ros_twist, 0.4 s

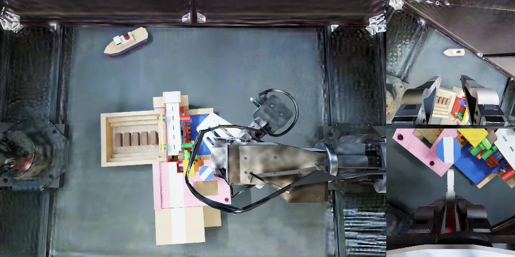R 19 -80 213, 13 -14 -98, 69 72 0, 13. L 196 361 394, 44 -24 -86, 39 -81 43, 32. Camera 0 1 699, 12 0 -99, 1 -100 0

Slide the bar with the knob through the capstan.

right_twist: {linear: {x: -0.001, y: 0.001, z: -0.014}, angular: {x: -0.03, y: -0.03, z: 0.00}}
right_gripper: {position: 0.000}
left_twist: {linear: {x: 0.000, y: 0.000, z: 0.000}, angular: {x: 0.00, y: 0.00, z: 0.00}}
left_gripper: {position: 0.032}
